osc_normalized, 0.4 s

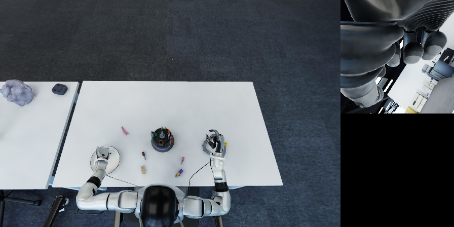R 352 -218 273, 51 84 19, 66 -52 54, 21, tips -41 77 128, -38 111 128, -32 75 77, -47 78 73, -57 81 60. L 235 386 58, -2 25 -97, 100 4 -1, 62, tips 8 61 136, 6 138 131, 14 81 76, 29 84 75, 42 84 66. Camera -6 -28 1121, 48 2 -88, 8 -100 2

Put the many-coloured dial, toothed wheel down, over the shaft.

[0.000, 0.000, 0.000, 0.000, 0.000, 0.000, 0.40, 0.000, 0.000, 0.000, 0.000, 0.000, 0.000, 0.000, 0.000, 0.000, 0.000, 0.000, 0.000, 0.000, 0.000, 0.000, 0.008, -0.017, -0.051, -0.007, -0.005, -0.005, 0.59, 0.009, 0.028, -0.004, 0.013, -0.043, 0.005, 0.000, 0.000, 0.000, 0.000, 0.000, 0.000, 0.000, 0.000, 0.000]
